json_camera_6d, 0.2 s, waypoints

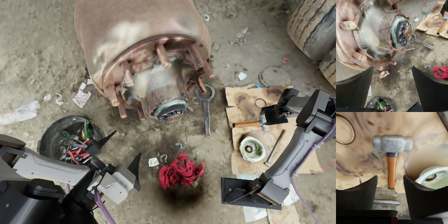R 574 40 934, 28 30 91, 10 94 -34, 58. L -110 87 409, 56 -67 48, 67 72 21, 87. Camera 1042, -4 -34 -94
{"right": {"position": [0.574, 0.040, 0.934], "rotation": [0.955, -0.185, -0.232, 0.099, 0.936, -0.338], "gripper": 0.058}, "left": {"position": [-0.110, 0.087, 0.409], "rotation": [0.488, -0.201, -0.849, 0.666, 0.715, 0.213], "gripper": 0.087}}

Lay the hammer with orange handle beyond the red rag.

{"right": {"position": [0.572, 0.045, 0.947], "rotation": [0.953, -0.186, -0.238, 0.090, 0.928, -0.362], "gripper": 0.058}, "left": {"position": [-0.110, 0.087, 0.410], "rotation": [0.489, -0.201, -0.849, 0.666, 0.715, 0.214], "gripper": 0.087}}
